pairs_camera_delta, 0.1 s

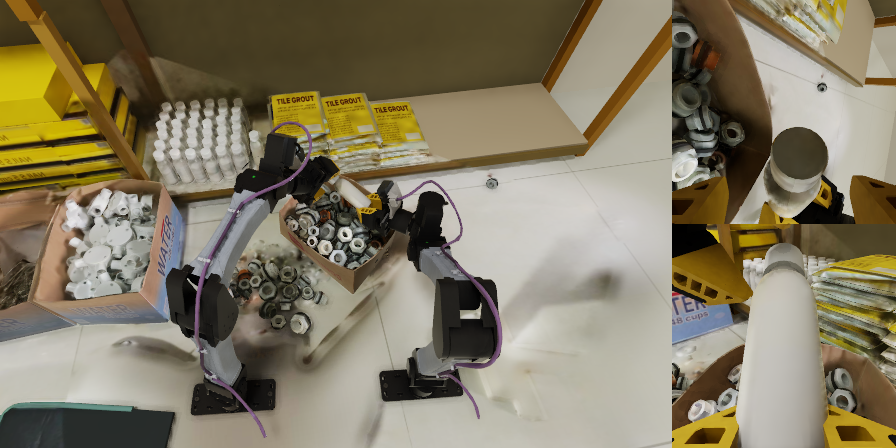R 70 -48 917, -85 -38 37, 52 -71 47, 27. L -22 -106 887, 63 -10 77, 54 -65 -53, 57. Camera 968, 0 -56 -83

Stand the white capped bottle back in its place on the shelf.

R: position x=+0 y=+0 z=+0 grip=-27 | L: position x=+14 y=-3 z=+6 rotation rx=-0.9 ry=+0.7 rz=-1.1 grip=+1
